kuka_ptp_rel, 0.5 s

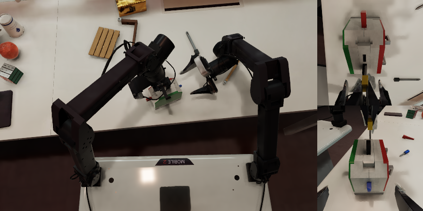R joints 12 133 98 -80 -69 -119, 337 -65 89, -36 88 -32, 93 38 0, 86. L joints -39 105 97 -66 4 -151, 308 36 151, 11 -24 -97, 93 37 2, 7. Camera -36 55 902, 33 0 -95, -3 -100 -1

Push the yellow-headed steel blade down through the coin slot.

R: GRIP(87.5)
L: PTP_REL {A1 0.04, A2 -0.84, A3 -4.08, A4 3.15, A5 0.01, A6 0.07}
L: GRIP(0.0)
